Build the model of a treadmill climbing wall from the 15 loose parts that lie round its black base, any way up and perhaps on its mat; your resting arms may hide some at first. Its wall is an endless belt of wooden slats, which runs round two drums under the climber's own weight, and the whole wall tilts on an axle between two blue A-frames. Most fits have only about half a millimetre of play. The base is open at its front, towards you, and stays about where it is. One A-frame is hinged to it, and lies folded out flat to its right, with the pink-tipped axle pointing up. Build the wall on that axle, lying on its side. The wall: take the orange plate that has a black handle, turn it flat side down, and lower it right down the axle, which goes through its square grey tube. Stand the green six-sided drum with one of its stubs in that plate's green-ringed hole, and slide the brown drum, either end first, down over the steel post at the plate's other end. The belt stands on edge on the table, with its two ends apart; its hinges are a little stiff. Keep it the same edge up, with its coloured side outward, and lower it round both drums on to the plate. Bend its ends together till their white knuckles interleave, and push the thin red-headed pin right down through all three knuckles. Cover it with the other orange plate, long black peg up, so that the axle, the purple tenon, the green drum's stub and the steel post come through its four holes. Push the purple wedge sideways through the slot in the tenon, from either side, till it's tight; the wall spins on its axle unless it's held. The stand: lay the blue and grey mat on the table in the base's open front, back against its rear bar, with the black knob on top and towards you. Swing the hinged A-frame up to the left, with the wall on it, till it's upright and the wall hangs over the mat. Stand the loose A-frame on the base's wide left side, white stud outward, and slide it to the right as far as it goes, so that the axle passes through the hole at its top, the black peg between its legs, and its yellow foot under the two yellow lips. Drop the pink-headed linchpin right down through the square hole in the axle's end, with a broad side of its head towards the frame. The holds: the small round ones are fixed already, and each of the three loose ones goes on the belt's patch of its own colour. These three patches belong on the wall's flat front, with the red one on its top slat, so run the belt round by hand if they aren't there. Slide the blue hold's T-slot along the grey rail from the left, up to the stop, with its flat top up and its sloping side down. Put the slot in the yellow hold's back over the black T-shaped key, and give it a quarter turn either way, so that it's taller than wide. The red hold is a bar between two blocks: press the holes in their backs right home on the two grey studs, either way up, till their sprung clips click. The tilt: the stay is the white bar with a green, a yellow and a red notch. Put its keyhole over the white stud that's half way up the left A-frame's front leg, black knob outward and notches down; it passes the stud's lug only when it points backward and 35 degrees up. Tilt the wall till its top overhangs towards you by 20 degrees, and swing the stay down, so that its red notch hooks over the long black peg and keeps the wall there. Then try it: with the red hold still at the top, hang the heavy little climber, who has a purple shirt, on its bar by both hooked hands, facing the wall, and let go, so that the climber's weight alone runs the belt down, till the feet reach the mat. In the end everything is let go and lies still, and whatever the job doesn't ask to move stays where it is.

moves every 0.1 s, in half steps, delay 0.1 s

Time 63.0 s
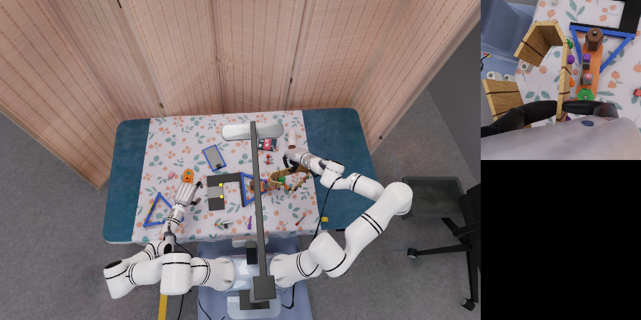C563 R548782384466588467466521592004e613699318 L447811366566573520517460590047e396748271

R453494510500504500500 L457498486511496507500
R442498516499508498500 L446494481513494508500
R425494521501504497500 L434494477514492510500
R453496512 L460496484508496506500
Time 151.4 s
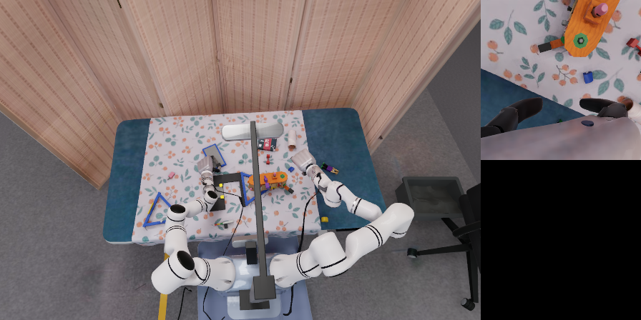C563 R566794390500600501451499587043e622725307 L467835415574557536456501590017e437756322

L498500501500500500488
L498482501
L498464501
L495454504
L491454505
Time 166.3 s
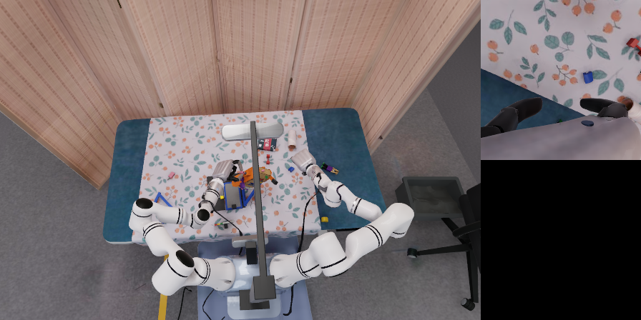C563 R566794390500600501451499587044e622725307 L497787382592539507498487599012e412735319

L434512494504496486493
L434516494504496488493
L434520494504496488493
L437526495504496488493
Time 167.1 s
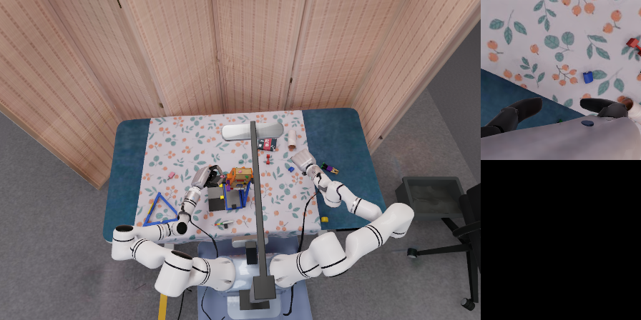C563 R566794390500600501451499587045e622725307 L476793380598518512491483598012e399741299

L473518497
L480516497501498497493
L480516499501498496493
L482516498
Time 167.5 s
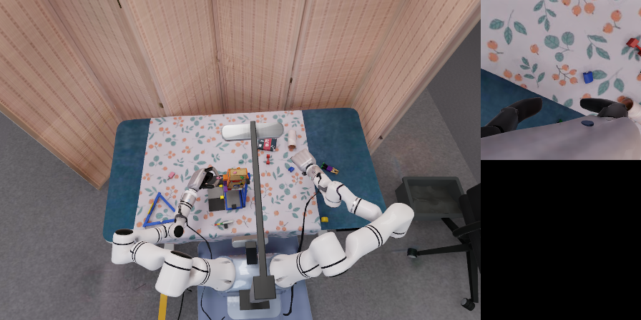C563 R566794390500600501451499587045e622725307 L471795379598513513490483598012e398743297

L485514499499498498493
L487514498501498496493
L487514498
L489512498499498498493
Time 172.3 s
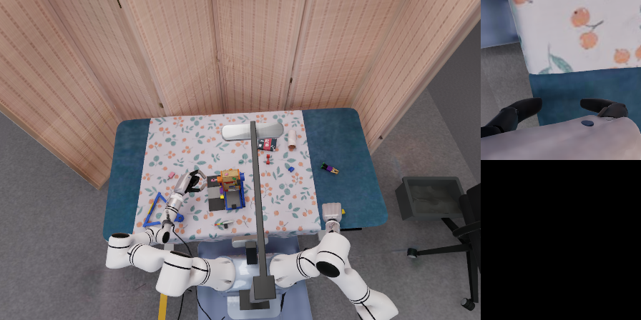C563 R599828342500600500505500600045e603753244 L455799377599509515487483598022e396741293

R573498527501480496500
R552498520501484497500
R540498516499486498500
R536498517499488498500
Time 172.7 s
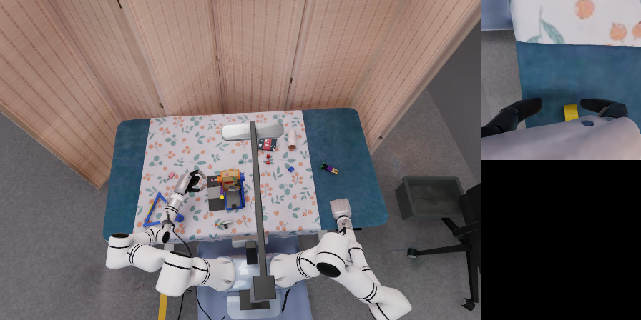C563 R609828347500600500493500600045e610747247 L455799377599509515487483598022e396741293

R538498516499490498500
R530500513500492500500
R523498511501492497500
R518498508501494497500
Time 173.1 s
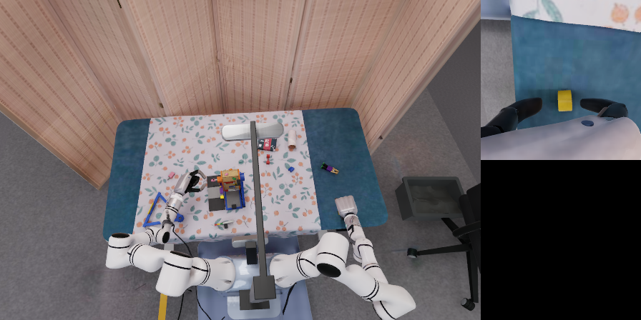C563 R616828349500600500487500599045e612746249 L455799377599509515487483598022e396741293

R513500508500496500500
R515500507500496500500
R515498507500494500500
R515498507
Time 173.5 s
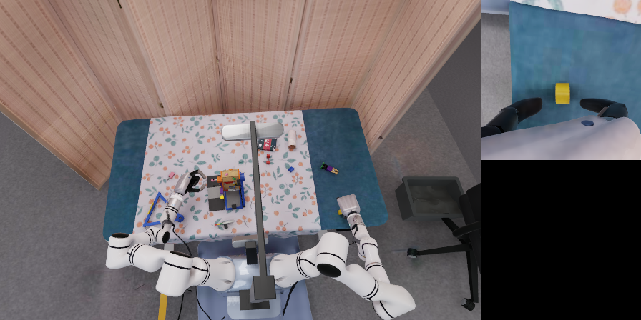C563 R618828350500600500483500599045e612746250 L455799377599509515487483598022e396741293

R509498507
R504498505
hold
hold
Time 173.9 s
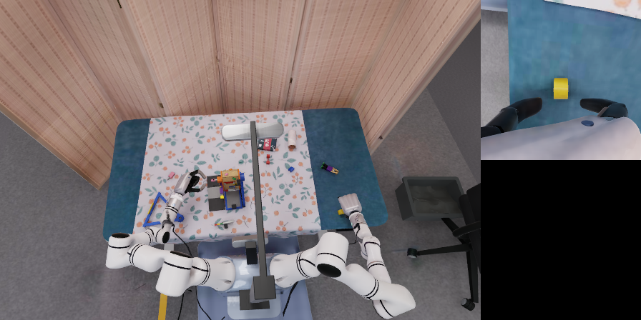C563 R620828351500600500482500598045e612747250 L455799377599509515487483598022e396741293

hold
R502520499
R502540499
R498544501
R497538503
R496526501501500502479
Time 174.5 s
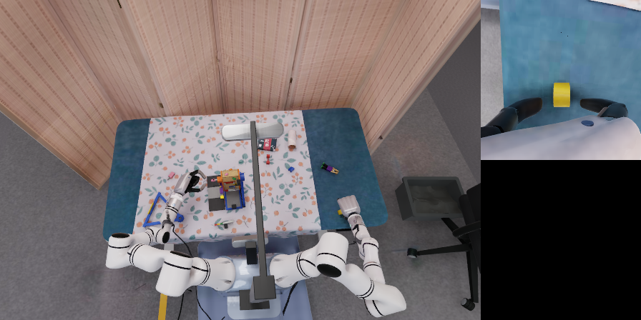C563 R620835351501600500482500598045e608753251 L455799377599509515487483598022e396741293

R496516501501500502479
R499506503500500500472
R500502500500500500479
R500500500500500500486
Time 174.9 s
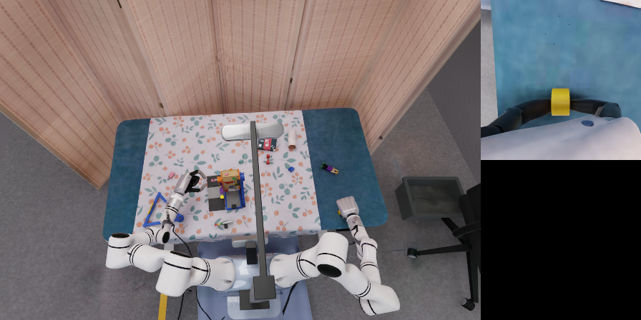C563 R620837351500600500482500598019e606757252 L455799377599509515487483598022e396741293

R500500500499500498486
R500500500499500498486
R500482500
R500464500
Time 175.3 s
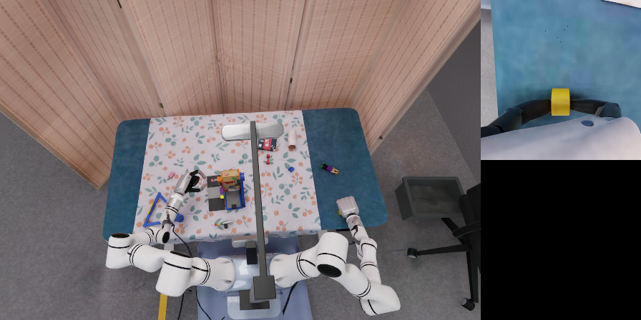C563 R620837351500600500482500598019e607755252 L455799377599509515487483598022e396741293

R502456499
R501458497
R501476497
R501494497
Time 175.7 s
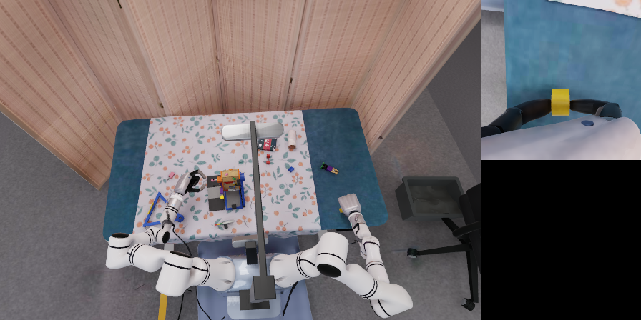C563 R620829352500600500482500598019e612749251 L455799377599509515487483598022e396741293

hold
hold
hold
hold
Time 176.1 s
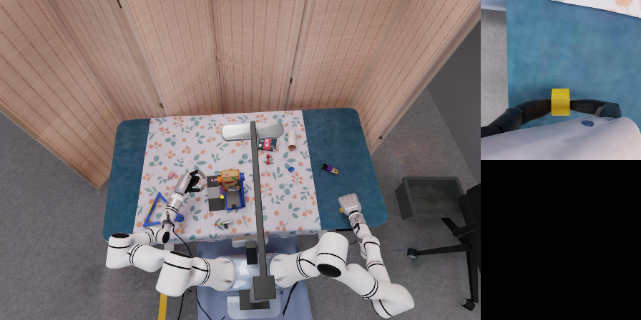C563 R620829351501600500482500598019e612748251 L455799377599509515487483598022e396741293

L508522506491500512500
L517544511485500522500
L517546513480498522500
L512538511484498521500
L508524506489498512500
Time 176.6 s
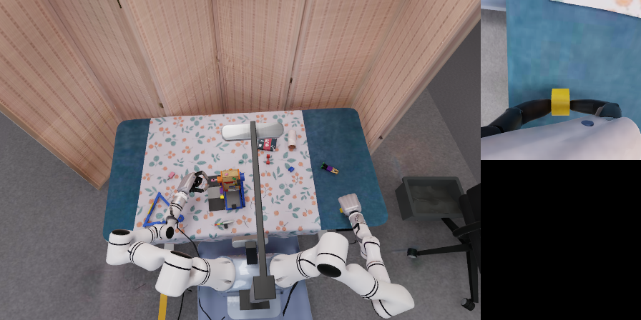C563 R620829351501600500482500598019e612748251 L458807378596526513489491599022e397740296

L505520502491498512500
L503522503491500516500
L503518503490500514500
L503512503493498509500
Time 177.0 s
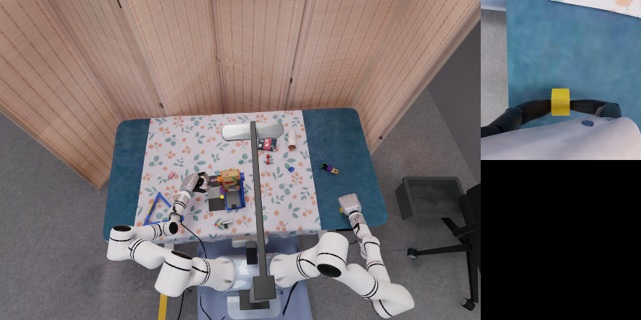C563 R620829351501600500482500598019e612748251 L459811379592537512489496599022e397738299

L502514499494498508500
L500514500494498513500
L500514500494500513500
L500512500493500511500
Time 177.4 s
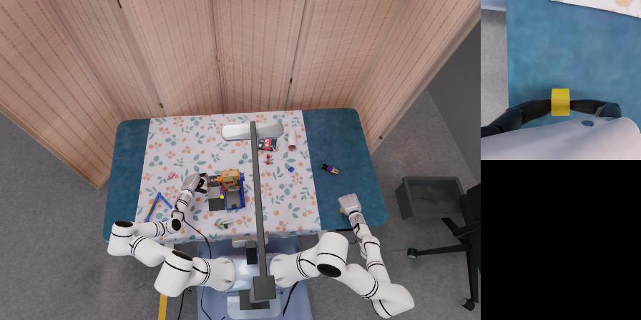C563 R620829351501600500482500598019e612748251 L459814379588546510489499599022e399737303

L498510501495498510500
hold
hold
hold
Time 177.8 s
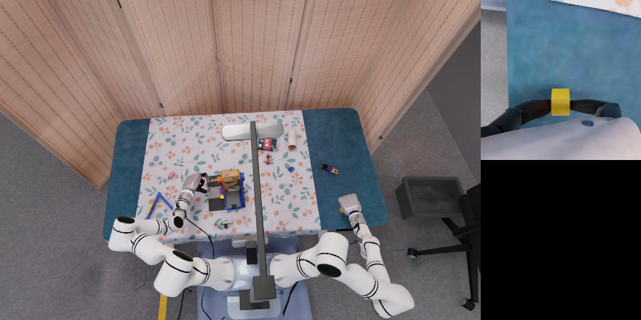C563 R620829351501600500482500598019e612748251 L459816379586550510488501599022e400735305

hold
Le491518474
Le486536450
Le487542441
Le493546439
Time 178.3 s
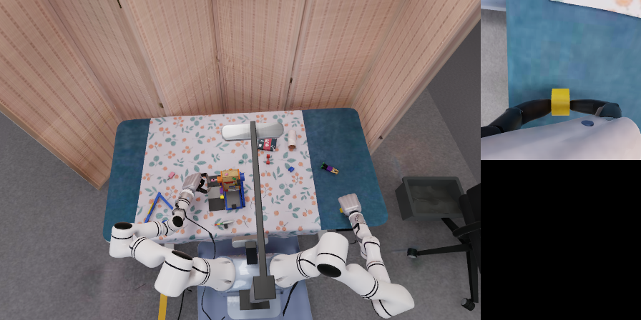C563 R620829351501600500482500598018e612748251 L459816379585551509488501599022e398739300

Le497552433
L496494501e504558427
L494494502e511560424
L495492504e518562426
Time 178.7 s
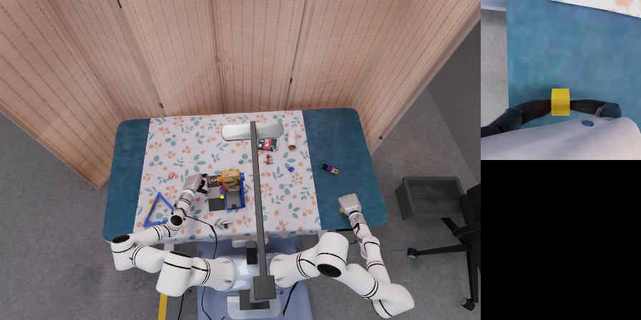C563 R620829351501600500482500598018e612748251 L460817378586551509488502599022e398747291

L493490505e526564425
L493492505e531566427
L495492504
L497490503
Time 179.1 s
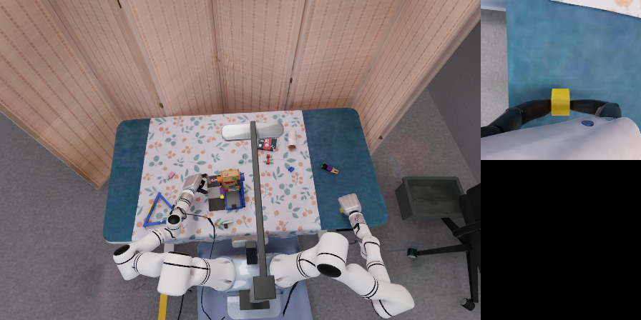C563 R620829351501600500482500598018e612748251 L459817379586551509488502599022e400753284

L497494503e521536463
Le520534465
L501494502502498495500
L497494503
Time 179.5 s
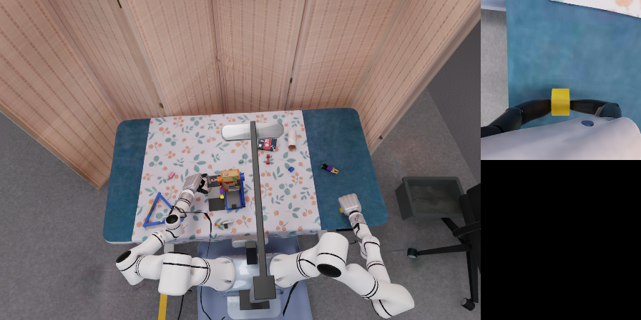C563 R620829351501600500482500598018e612748251 L460816379586550510488502599022e402757280

L495496504
L494498502
hold
hold
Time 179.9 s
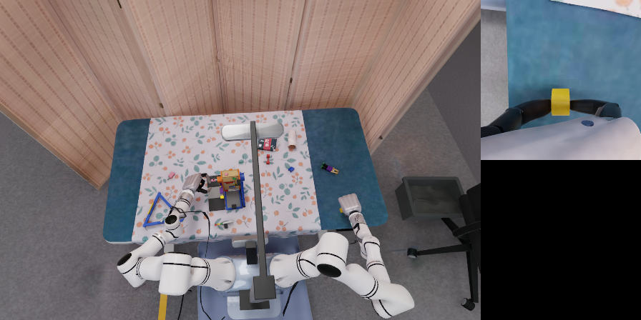C563 R620829351501600500482500598018e612748251 L459816379586550510488501599022e403758279

hold
hold
hold
L513508502
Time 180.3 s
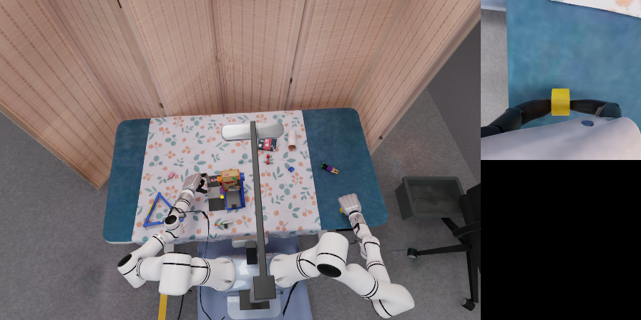C563 R620829351501600500482500598018e612748251 L459816379586550510488501599022e404759278

L529516504500502500500
L536518504
L533516503
L520512501500502500485
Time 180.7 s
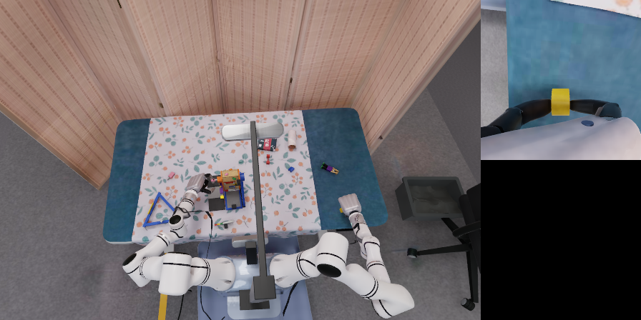C563 R620829351501600500482500598018e612748251 L464819380586550510488501599022e406762279

L511508502500502500485
L505504502500500500484
L504500501500500500491
hold
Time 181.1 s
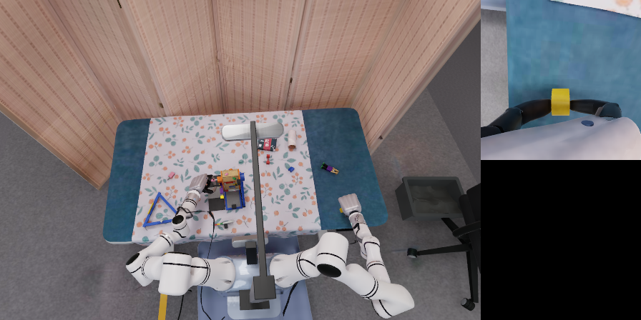C563 R620829351501600500482500598018e612748251 L466821380586550509489501599007e408763280

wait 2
L502498495496500499498
L503498490491500499498
L504500486489502498498
L504500486487502498498
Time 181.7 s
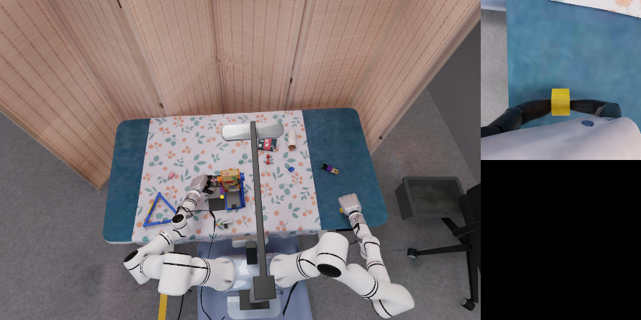C563 R620829351501600500482500598018e612748251 L466821379586550508488506599007e406761283

L505498483485502499498
L504498482482500498498
L505496479482500498498
L505496477482502498498
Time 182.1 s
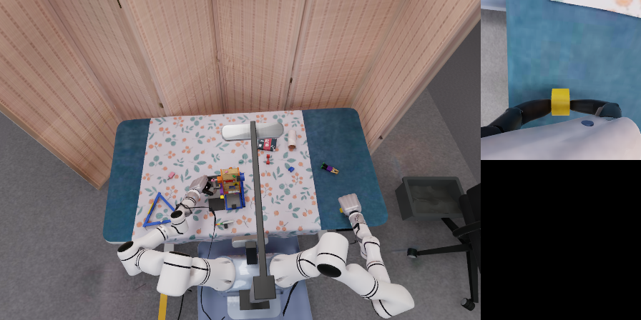C563 R620829351501600500482500598018e612748251 L466820375587549502488517598007e402753289

L505494477480502497498
L506492476478502497498
L506492476478502497498
L506490476478500497498
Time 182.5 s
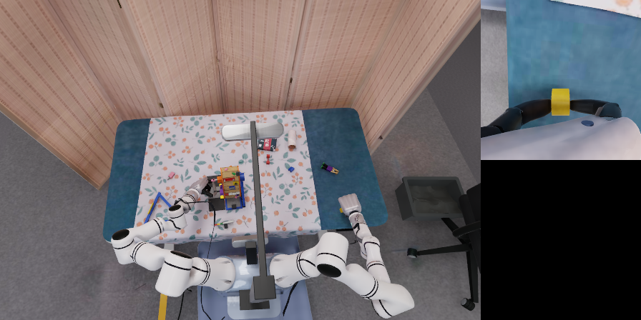C563 R620829351501600500482500598018e612748251 L467819371588547495489531594007e399743297

L506488476478500497498
L506486475475502496498
L506484476475502496498
L505482477475502496498
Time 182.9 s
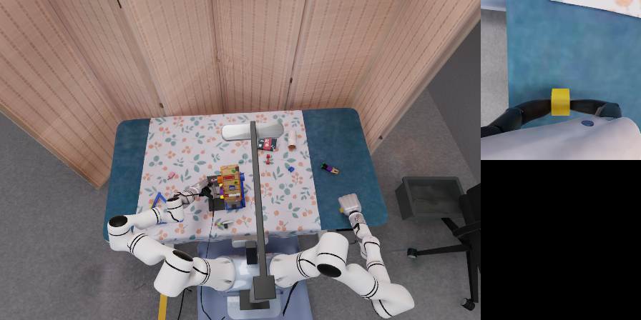C563 R620829351501600500482500598018e612748251 L467817367589544487489547588007e399730306

L505482479475500496498
L505480479475500496498
L506478481475500496498
L506478481475500496498
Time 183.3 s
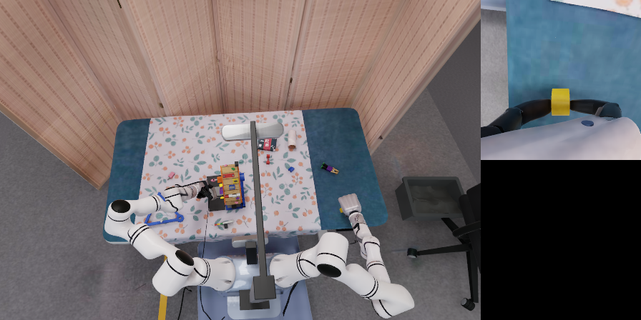C563 R620829351501600500482500598018e612748251 L468813363589539479491562578007e403715314

L505476485475498496498
L506474487475496494498
L507474489473494495498
L505474490473494495498
